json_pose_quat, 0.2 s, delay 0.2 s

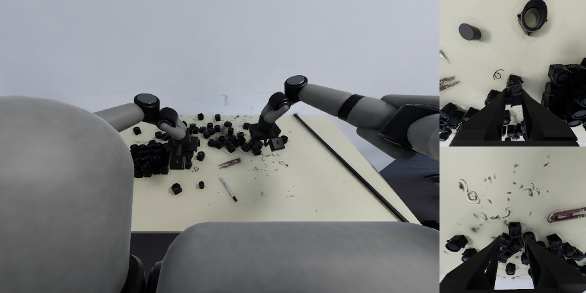R 509 -105 57, 0 0 -100, -24 97 0, 44. L 443 190 47, 1 1 -100, 0 100 1, 26. Base. Camera 64 62 510, 69 0 -72, 0 -100 0
{"right": {"position": [0.509, -0.105, 0.057], "rotation": [0.001, -0.120, 0.993, 0.002], "gripper": 0.044}, "left": {"position": [0.443, 0.190, 0.047], "rotation": [0.005, 0.000, 1.000, 0.003], "gripper": 0.026}, "base": [0.000, 0.000, 0.000]}

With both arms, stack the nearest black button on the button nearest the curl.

{"right": {"position": [0.509, -0.105, 0.058], "gripper": 0.043}, "left": {"position": [0.443, 0.189, 0.046], "rotation": [0.004, -0.001, 1.000, 0.002], "gripper": 0.044}}
